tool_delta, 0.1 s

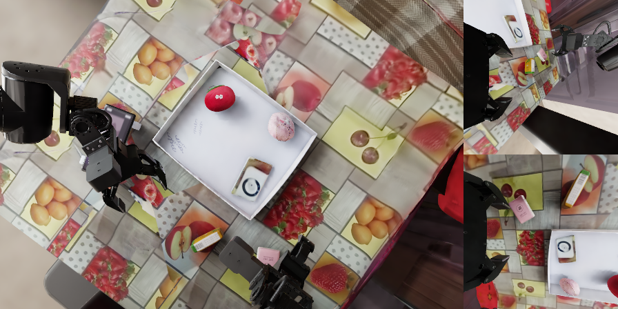R 122 847 -199, 21 96 17, 57 -26 78, 99. L -177 810 -73, 39 56 -73, -88 0 -47, 89. Camera 937, 0 100 2, 100 0 0

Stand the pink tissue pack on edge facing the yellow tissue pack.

R507482507505492482499 L500500500500500500501
